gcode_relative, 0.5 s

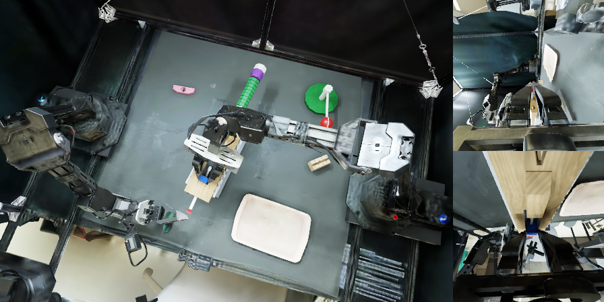R -91 53 144, -51 12 -85, -17 -98 -3, 23. L -208 79 117, 6 -100 0, 0 0 -100, 0. Camera -204 -40 936, 24 7 -97, 26 -97 0

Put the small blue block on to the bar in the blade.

T1 G91 G1 X0.0 Y0.0 Z0.0 A0.0 B0.0 C0.0 S0.0
T2 G91 G1 X11.2 Y-2.5 Z-0.6
